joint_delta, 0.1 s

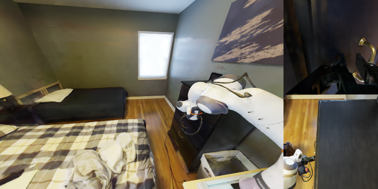R joints 45 60 -46 -109 -43 158 49, 651 -106 -289, 28 -75 -61, -2 63 -78, 20. Camera -47 585 353, 88 -10 -46, -10 -99 2

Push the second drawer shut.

R570443507464513431505541
